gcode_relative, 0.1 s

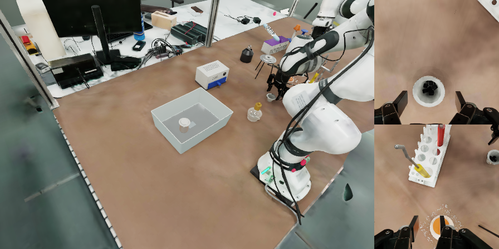R 300 -153 189, -24 20 -95, 65 76 0, 37. L 291 140 48, 0 -1 -100, -97 26 0, 78. Camera -57 1133 788, 48 -45 -76, -62 -78 7

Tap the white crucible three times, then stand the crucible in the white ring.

T1 G91 G1 X0.0 Y0.0 Z0.0 A0.0 B0.0 C0.0 S37.5
